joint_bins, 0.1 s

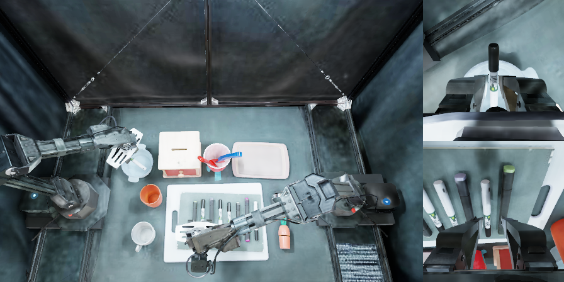R joints 18 39 -23 -20 77 -65, -89 36 67, 33 4 -94, 2 100 5, 21. L joints 33 -9 45 20 61 -127, 161 305 76, 17 25 -95, 85 -52 2, 13. Camera -239 -4 1061, 42 -1 -91, -1 -100 0

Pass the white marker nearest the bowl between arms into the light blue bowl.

128 128 128 129 128 128 84 128 128 128 128 128 128 0
